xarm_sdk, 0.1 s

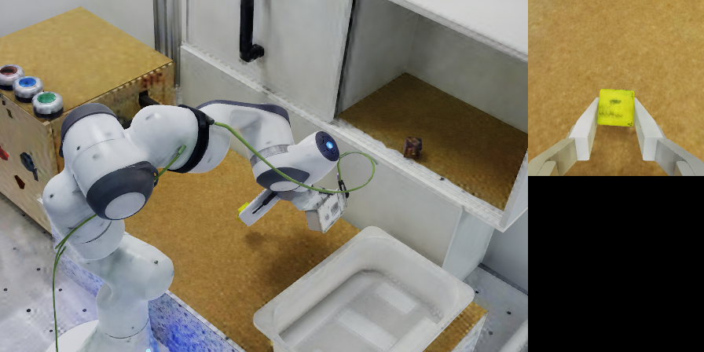R 357 -31 73, -10 53 -84, 98 18 0, 37. Camera -619 -909 1284, 58 50 -64, 69 -72 6
arm.set_servo_cartesian([357.0, -30.7, 73.5, -179.8, -32.7, 100.2])
arm.set_gripper_position(395)

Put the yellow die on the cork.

arm.set_servo_cartesian([353.6, -27.0, 49.8, -180.1, -33.4, 100.4])
arm.set_gripper_position(0)
